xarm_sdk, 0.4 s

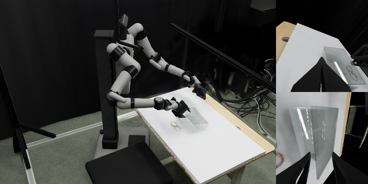R 470 -325 90, 66 26 -71, 65 27 71, 45. L 605 -182 119, 24 -97 -11, -87 -26 41, 0. Base. Camera 200 -1733 1220, -3 82 -56, 100 4 0
right.set_servo_cartesian([469.6, -324.9, 90.0, 134.9, 0.7, 112.1])
right.set_gripper_position(425)
left.set_servo_cartesian([605.5, -181.6, 118.7, 104.3, -64.6, 0.8])
left.set_gripper_position(0)
base.move(0.0, 0.0, 0.0)

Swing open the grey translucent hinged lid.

right.set_servo_cartesian([477.7, -318.9, 116.9, 133.8, 0.3, 112.4])
right.set_gripper_position(348)
left.set_servo_cartesian([605.4, -181.7, 118.8, 104.3, -64.7, 0.8])
base.move(-0.1, 0.0, 0.0)
